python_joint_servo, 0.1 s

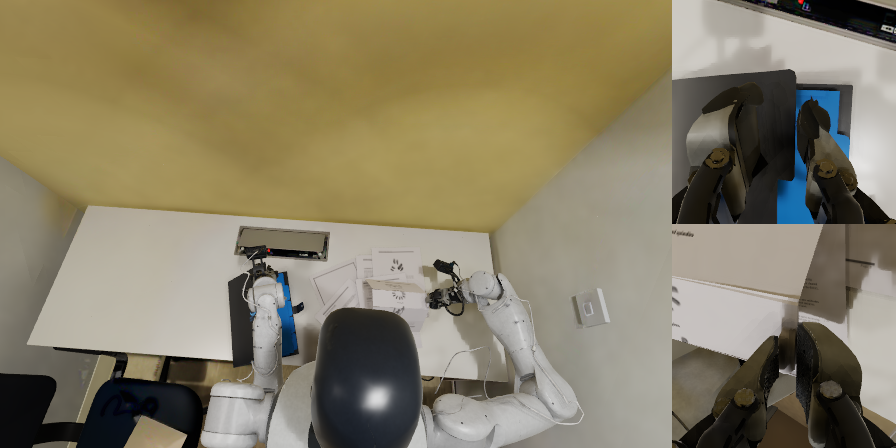R joints -45 -22 41 -91 16 9 74, 371 -287 147, -2 55 -84, 2 -84 -55, 10. L joints 84 -97 -94 -117 105 6 -75, 438 319 162, 59 28 -76, 29 -95 -12, 20. Camera 75 31 1362, 43 3 -90, 7 -100 0
right.servo_j([-0.777, -0.393, 0.717, -1.582, 0.281, 0.164, 1.300])
right.gripper.move(0.010)
left.servo_j([1.471, -1.691, -1.642, -2.046, 1.840, 0.103, -1.317])
left.gripper.move(0.020)

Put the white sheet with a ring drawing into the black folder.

right.servo_j([-0.737, -0.440, 0.671, -1.599, 0.278, 0.197, 1.283])
right.gripper.move(0.007)
left.gripper.move(0.017)
